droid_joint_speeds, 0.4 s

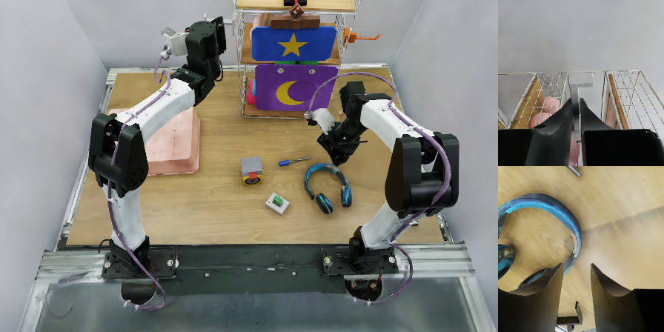R joints 4 94 66 -54 -12 -48, 291 -276 81, 11 22 -97, 80 -60 -4, 31. L joints -30 114 99 14 -36 -89, 574 71 348, 99 12 -2, 3 -2 100, 7. Camera -167 -19 861, 49 2 -87, -1 -100 -2

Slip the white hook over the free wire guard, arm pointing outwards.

[0.00, 0.00, 0.00, 0.00, 0.00, 0.00, 0.63, -0.06, 0.02, 0.03, 0.02, -0.07, -0.02, 1.00]
